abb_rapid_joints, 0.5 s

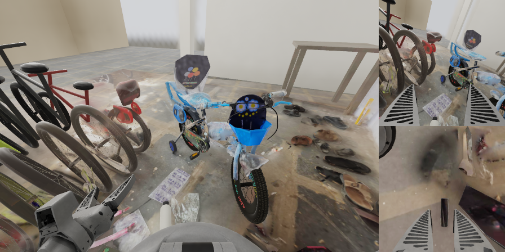R joints -1 -61 -142 -66 63 11 6, 205 -466 57, 11 13 -99, 77 -64 0, 52. L joints 125 -18 -8 -165 -17 23 -13, 345 263 569, 95 1 -33, 12 -94 32, 119. Base. Camera 40 25 997, 83 0 -56, 0 -100 0
T_ROB_R: MoveAbsJ [-0.6,-61.3,-141.6,-66.0,63.0,11.3,5.8], vmax, fine, tool0;
T_ROB_R: g_MoveTo 52.4;
T_ROB_L: MoveAbsJ [125.0,-17.9,-8.5,-165.2,-17.3,22.9,-12.8], vmax, fine, tool0;
T_ROB_L: g_MoveTo 119.0;
Set_base [0.0,0.0,0.0];

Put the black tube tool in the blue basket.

T_ROB_R: MoveAbsJ [-3.1,-59.5,-140.0,-62.6,64.4,12.5,6.4], vmax, fine, tool0;
T_ROB_R: g_MoveTo 52.7;
